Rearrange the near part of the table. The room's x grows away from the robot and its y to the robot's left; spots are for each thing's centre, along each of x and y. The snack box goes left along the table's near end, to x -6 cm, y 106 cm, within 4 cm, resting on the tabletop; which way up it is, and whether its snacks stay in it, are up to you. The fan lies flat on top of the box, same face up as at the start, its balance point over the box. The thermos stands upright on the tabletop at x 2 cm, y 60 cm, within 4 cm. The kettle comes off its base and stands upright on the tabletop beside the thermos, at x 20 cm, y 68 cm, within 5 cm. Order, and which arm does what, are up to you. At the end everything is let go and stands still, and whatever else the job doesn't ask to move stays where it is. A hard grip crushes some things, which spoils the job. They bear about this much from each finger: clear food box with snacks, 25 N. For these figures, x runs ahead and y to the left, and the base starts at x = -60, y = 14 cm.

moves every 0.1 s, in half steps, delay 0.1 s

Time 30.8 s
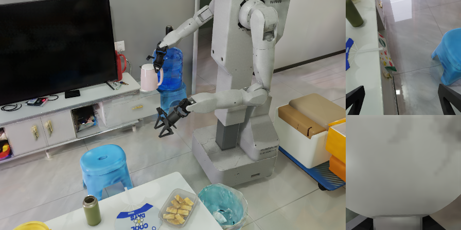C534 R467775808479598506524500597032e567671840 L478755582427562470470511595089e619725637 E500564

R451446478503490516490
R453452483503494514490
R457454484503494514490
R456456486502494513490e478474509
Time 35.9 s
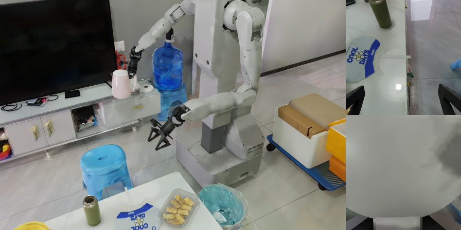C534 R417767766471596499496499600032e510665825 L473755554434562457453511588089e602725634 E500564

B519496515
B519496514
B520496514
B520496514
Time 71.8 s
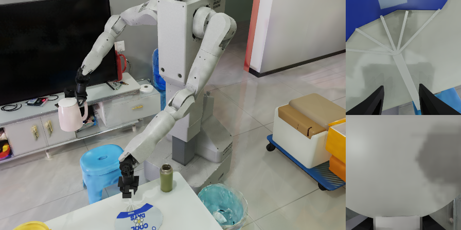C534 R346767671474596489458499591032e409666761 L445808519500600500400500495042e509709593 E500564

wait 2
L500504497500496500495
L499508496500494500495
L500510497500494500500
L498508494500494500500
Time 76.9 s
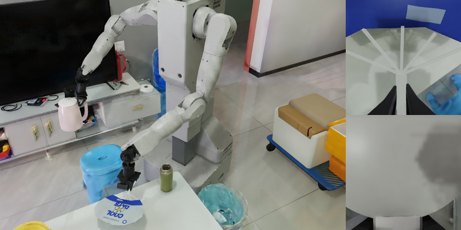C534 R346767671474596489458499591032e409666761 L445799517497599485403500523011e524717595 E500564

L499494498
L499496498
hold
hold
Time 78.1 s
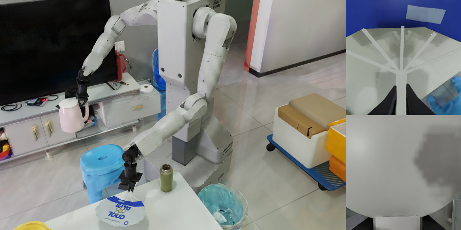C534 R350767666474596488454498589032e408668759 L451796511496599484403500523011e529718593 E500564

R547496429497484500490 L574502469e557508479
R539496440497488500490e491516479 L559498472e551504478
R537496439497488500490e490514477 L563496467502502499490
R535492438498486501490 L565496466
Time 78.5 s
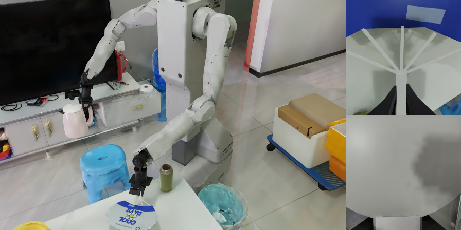C534 R359769655477596485446500584032e408672755 L464796504498599485403501523011e538719590 E500564

R530488440498486501490 L557496472
R535488431496488501490 L561498471
R545494428497486500490 L567498469
R547498434496486498490e490520467 L561498471e560492467
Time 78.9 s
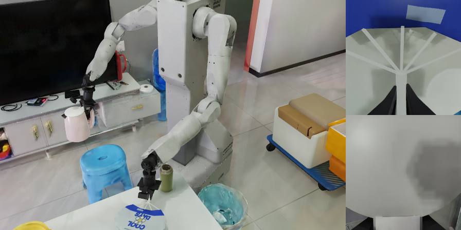C534 R364767644476596484439498579032e407677750 L475796499497599486403500523011e546719586 E500564

R552498430495484496490e487516467 L566496467502500499490e568488458
R548492428496484498490 L571494464
R533484432497486502490 L566492462
R534486426495486504490e491524459 L565494463e561480461
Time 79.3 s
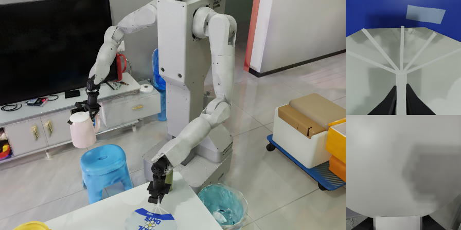C534 R372769634479596481432500573032e405681745 L487795492497599486403501523011e558718580 E500564

R546490425497484500490e486520455 L565496466503502500490e566476455
R549492430498484497490 L565496466
R550490427496484498490 L576490455
R551490421496484501490 L572494463e558470461
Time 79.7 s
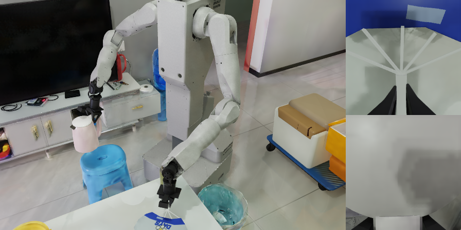C534 R379769624481596479425500567032e404685738 L499796487497599488403500524011e569714574 E500564

R548490428497486500490e488516451 L563496470e557468459
R554492426495484496490e481510449 L568494463500500497490
R553490422495482496490 L573490454
R538484428496486501490 L561490461e544462462
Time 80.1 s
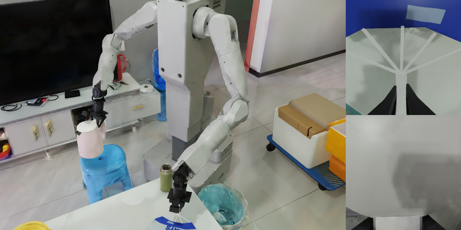C534 R388770613484596477419501559032e403689730 L511796482497599489403500524011e578710568 E500564

R536486425497488502490e489516443 L562494466502500499490e548458458
R551490421497484500490e484512437 L571492461
R557492424498482497490 L570486454
R555486420496482498490 L567488459
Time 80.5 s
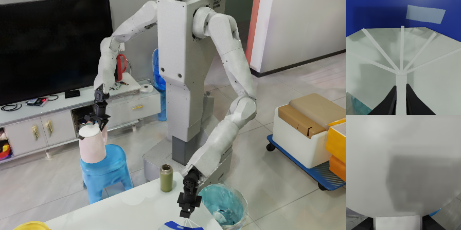C534 R393770604484596477415498552032e401691721 L523795475498599490403500524011e586703561 E500564

R557484414494484499490e492514433 L566494465502502499490e538454464
R556488422496484498490e485502434 L560496470e535450461
R558486421496482498490 L568486458
R553484414494482499490 L576480445
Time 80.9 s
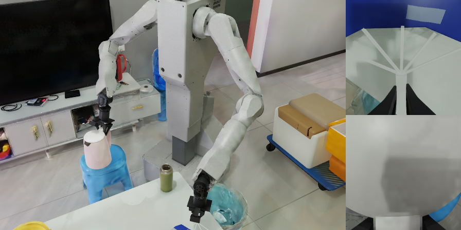C534 R401771593487596475410500544032e400693712 L534796471497600492403499526011e591697556 E500564

R550482417494484499490 L564486459
R558484418496484498490e487498424 L557496472503500498490e517462472
R569488419496482498490e481490419 L552498476e513460470
R565488423498482497490e482488421 L544490469
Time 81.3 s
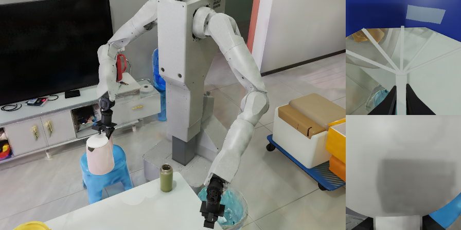C534 R407771583488596473407499537032e399695702 L546797466499600494403500526011e595692552 E500564

R561480411494482499490 L533486465
R559472402493482500490 L535498473
R555474410493484500490e495492418 L529510488502500499490e494480482
R564482419496482498490e490484414 L521514491506500498490e483480478
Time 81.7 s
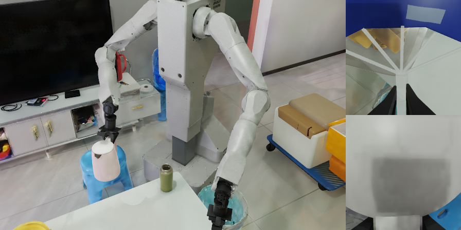C534 R414771570489595471404498529032e398694690 L553796460499600492403501525011e594688549 E500564

R569484419498480497490 L514512489506500498490
R562480420496482498490 L505500476503498500490
R565476413494482499490e505486414 L500506487506500501490
R569478412494480499490e498476406 L504520499507500500490
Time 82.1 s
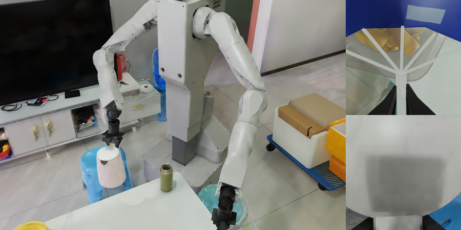C534 R422772561493595470402499520032e397693678 L556798457499600496403500524011e589687546 E500564

R564478419496482498490 L503520500506500498490
R565474413494484499490 L497510500503500498521e476492488
R568474411494482499490e513476405 L494504502502502499521e492486489
R567480419497482500490e507466407 L490492493500500503518
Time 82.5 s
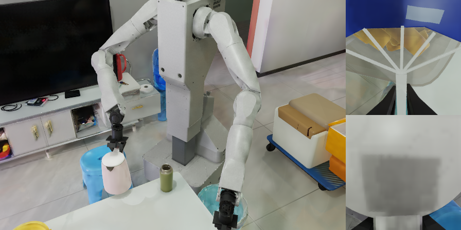C534 R428772550495595469401498511032e398690665 L557803459502600500403502526028e585687544 E500564

R571476418498480497490 L490476490
R572472410494480499490 L499470498
R567472413493484500490 L501470502
R570476417494482499490e525468411 L508464507
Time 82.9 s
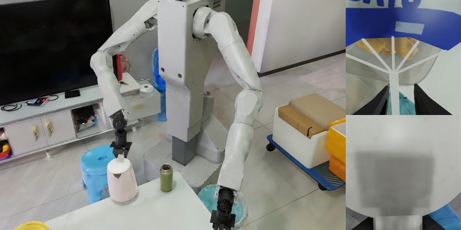C534 R436772538498595469400499502032e400686652 L554797456499600497403500525031e588684543 E500564

R575480420498480497490e527462407 L507454512500500500500e558460494
R565478430499484498490 L503458510e552460493
R563476427494486499490 L514446509491500502518
R561482426493484500490 L510428510481500505518
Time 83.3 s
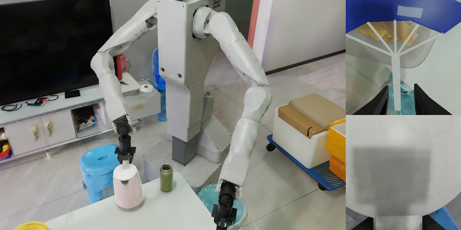C534 R443772529502595469400500492032e404683641 L557790459501600496403502525038e599678543 E500564

R550486444494488499490 L502444519486502508511
R547492456497492500490 L525456526488502501514e574446511
R547498462498494497490 L527458529487500500513
R540498467 L503464523492500503508
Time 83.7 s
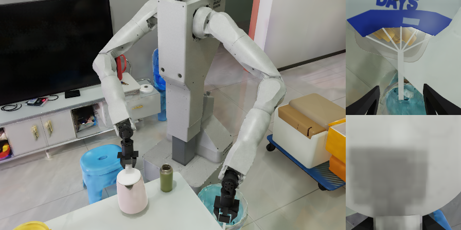C534 R447774523504595469401500488032e409683634 L557780462497599486403500525059e612670545 E500564

R540500467 L502464509492500503509
R542504466 L511470512491500502508
R543502470 L497476515495502504505
R545502476 L506492511
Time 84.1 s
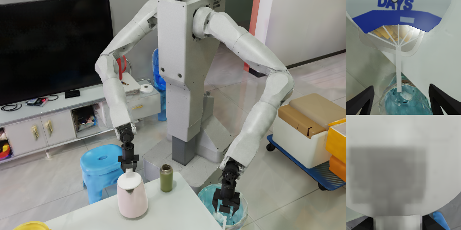C534 R447777520502595468401498488032e412684631 L556773463494598479403499525067e618665546 E500564

R544506479498496497490 L505500504
R543506477 L501502504
R540498480 L499502506
R538500481 L498502504
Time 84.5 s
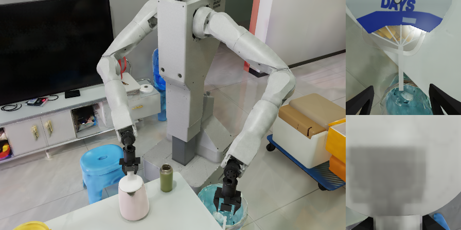C534 R449780518503595468401499488032e415685630 L558772463495598479403500525067e620663546 E500564

R538504484e528510487 Le497488492
R538508484e532514486 Le497486492
R540514490 L500494497
R541516494 L495482486
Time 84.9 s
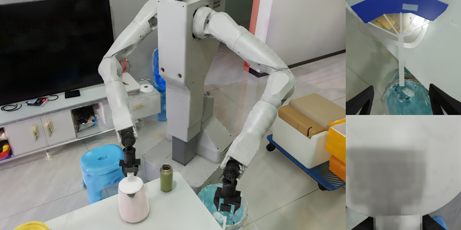C534 R449780517503594466401499488032e416686630 L558775465495598481403500526067e619663546 E500564

R500500500500500500490 L500500500 B500500500
R500500500500500500490 L500500500
R508496507 L499496498
R513494500 L500496497
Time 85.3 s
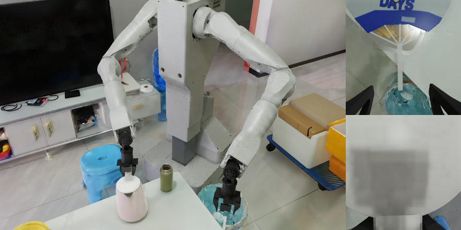C534 R445779517503594466400500490032e415686631 L558773463495598480403500525067e619662546 E500564

R518496501
R526496495 L501502504
R529496495 L501502504
R529496495 L501502504
R528496494
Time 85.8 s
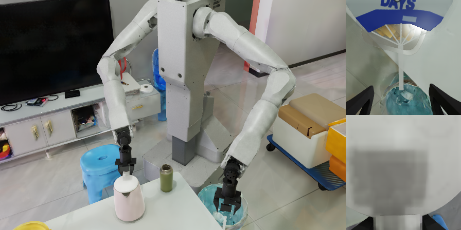C534 R444780518502594466400499490032e414686632 L558773463495598480403500525067e619662546 E500564

R528496494500496497527
R524496495500498497527
R517496499500498497524
R499516518507498502506
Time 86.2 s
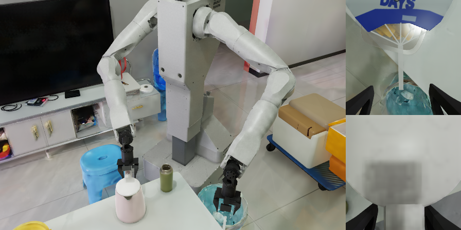C534 R448775513504593463401500489057e415685630 L558773463495598480403500525067e619662545 E500564

R494524525507500502500
R494520522506500501500
R495516516
R493494518
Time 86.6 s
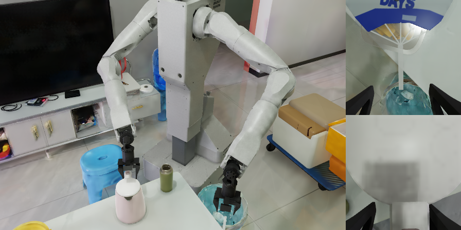C534 R449777515504593464401500488057e414685630 L558773464495598480403500525067e619662545 E500564

R496472518
R493448523
R492434526
R487418530
